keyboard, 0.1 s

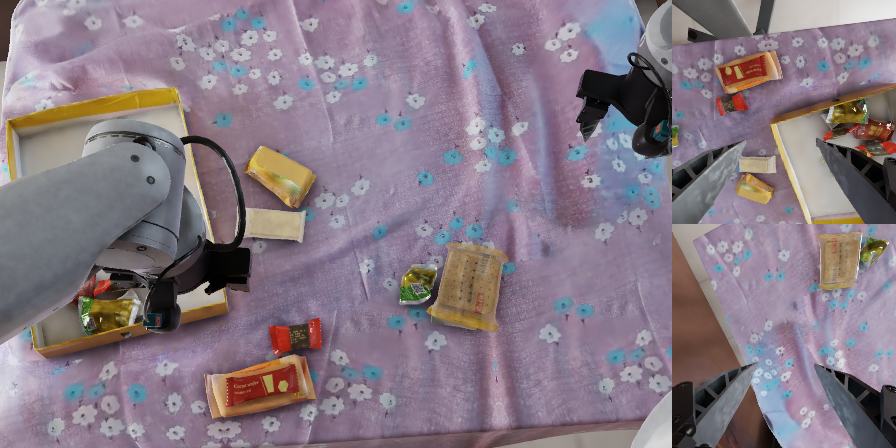R 315 668 370, 0 100 0, -95 0 32, 65. L -152 709 225, 2 100 4, -100 2 3, 81. Camera 825, 0 93 38, 100 0 0

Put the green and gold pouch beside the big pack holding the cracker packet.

R> x1 L> a12 s1 q1
